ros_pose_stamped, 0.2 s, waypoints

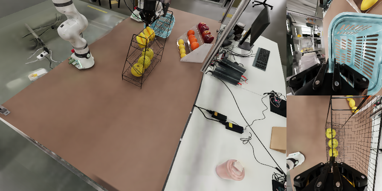R 494 -340 425, 1 -2 -100, 100 0 1, 5. L 361 302 270, 3 84 -54, -4 -54 -84, 20. Camera 862 -1146 877, -22 53 -82, 88 47 7
right_pose: {position: {x: 0.4945, y: -0.3403, z: 0.4251}, orientation: {x: 0.709, y: 0.705, z: -0.003, w: 0.008}}
right_gripper: {position: 0.0051}
left_pose: {position: {x: 0.3615, y: 0.3024, z: 0.2698}, orientation: {x: -0.877, y: 0.024, z: -0.005, w: 0.481}}
left_gripper: {position: 0.0204}

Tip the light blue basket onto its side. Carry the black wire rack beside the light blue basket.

right_pose: {position: {x: 0.4817, y: -0.3057, z: 0.4221}, orientation: {x: 0.648, y: 0.761, z: 0.004, w: 0.015}}
right_gripper: {position: 0.0000}
left_pose: {position: {x: 0.3676, y: 0.2869, z: 0.2562}, orientation: {x: -0.843, y: -0.010, z: 0.004, w: 0.538}}
left_gripper: {position: 0.0000}
